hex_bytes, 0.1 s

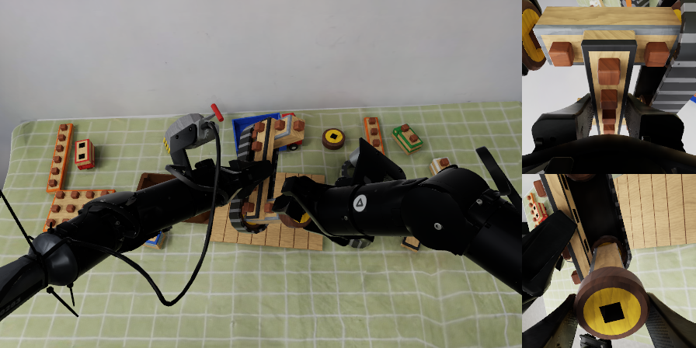R 24 475 238, -58 74 34, 73 66 -17, 51. L -31 490 320, 76 36 55, -59 74 33, 31. Camera 711, -4 84 54, 100 5 0

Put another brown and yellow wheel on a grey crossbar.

800800800800800800A007EA8067FB80A7FC803D2A
